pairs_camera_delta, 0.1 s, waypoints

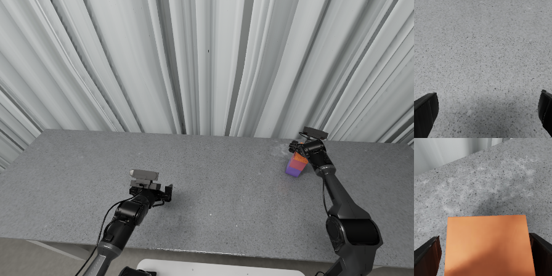R 456 62 813, 36 11 93, 86 34 -38, 79. L -194 189 686, 13 -9 99, 99 10 -12, 98. Camera 780, 0 -70 -71

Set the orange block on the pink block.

R: position x=-17 y=+2 z=-42 rotation rx=+0.9 ry=-0.6 rz=+0.5 grip=+20 | L: position x=+0 y=+0 z=-1 rotation rx=-0.1 ry=-0.1 rz=+0.2 grip=+1
